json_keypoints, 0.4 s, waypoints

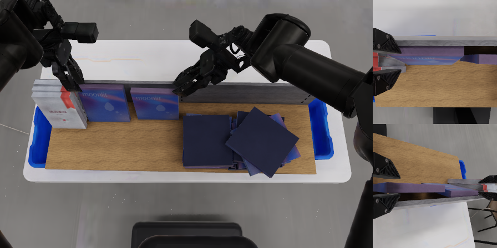R 509 36 269, -16 71 -68, 98 0 -22, 25. L 511 331 273, -26 -10 -96, -97 0 26, 26. Camera 165 3 1002, 30 1 -95, 2 -100 0
{"right": {"points": [527.7, -48.9, 351.4, 487.1, 36.5, 274.2, 530.9, 36.5, 264.3]}, "left": {"points": [541.9, 343.8, 387.8, 488.4, 331.4, 278.6, 532.8, 331.3, 266.6]}}

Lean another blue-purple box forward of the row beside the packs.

{"right": {"points": [532.1, -66.6, 367.4, 491.9, 18.8, 289.8, 536.8, 18.6, 279.9]}, "left": {"points": [548.8, 347.8, 410.4, 496.2, 336.5, 300.7, 540.6, 336.6, 289.1]}}
